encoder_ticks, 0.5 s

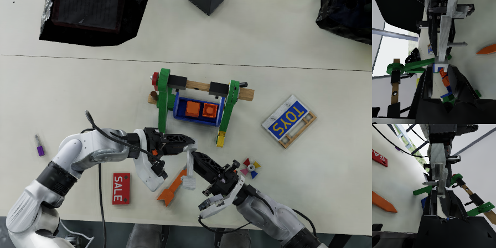R joints -19 -44 46 -10 -26 -23 -16, 251 13 111, 53 83 16, 35 -39 85, 13. L joints -45 60 -41 3 9 -43 -35, 273 31 113, 18 -87 -46, -34 38 -86, 24. Camera 145 19 834, 24 2 -97, 10 -100 0
1836,1547,2569,1938,1747,1789,1865,13,1534,2729,1585,2086,2154,1555,1654,24

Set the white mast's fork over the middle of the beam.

1836,1549,2568,1941,1748,1788,1865,0,1531,2732,1582,2083,2151,1558,1654,35
